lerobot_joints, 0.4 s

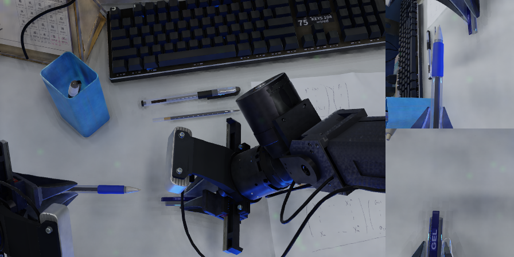R joints 35 114 64 -4 -34 -40, 303 45 31, 1 74 -68, 100 -4 -3, 14. L joints -3 68 19 11 38 92, 287 188 97, 59 -66 -47, -61 2 -79, 9. Camera -5 0 715, 52 5 -85, 1 -100 -6
{"right_j1.pos": 35.1, "right_j2.pos": 114.3, "right_j3.pos": 64.5, "right_j4.pos": -4.5, "right_j5.pos": -34.4, "right_j6.pos": -40.1, "right_grip.pos": 16, "left_j1.pos": -3.4, "left_j2.pos": 68.2, "left_j3.pos": 19.5, "left_j4.pos": 11.2, "left_j5.pos": 37.9, "left_j6.pos": 91.6, "left_grip.pos": 10}

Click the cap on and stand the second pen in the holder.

{"right_j1.pos": 36.4, "right_j2.pos": 108.0, "right_j3.pos": 73.5, "right_j4.pos": -22.9, "right_j5.pos": -37.4, "right_j6.pos": -37.1, "right_grip.pos": 0, "left_j1.pos": -3.4, "left_j2.pos": 68.2, "left_j3.pos": 19.5, "left_j4.pos": 11.2, "left_j5.pos": 37.9, "left_j6.pos": 91.6, "left_grip.pos": 0}
